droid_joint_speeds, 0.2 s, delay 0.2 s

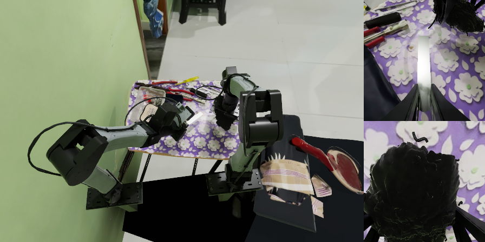R joints -4 94 56 -50 0 28, 277 -250 38, 4 0 -100, -52 -85 -2, 83. L joints -49 88 36 9 3 5, 243 -67 64, 43 -59 -68, -82 -57 -3, 17. Camera -184 -27 875, 48 -3 -88, -11 -99 -2

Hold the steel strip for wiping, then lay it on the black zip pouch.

[0.00, 0.00, 0.00, 0.01, 0.00, 0.01, 0.56, -0.01, 0.03, -0.05, 0.07, -0.57, -0.40, 1.00]
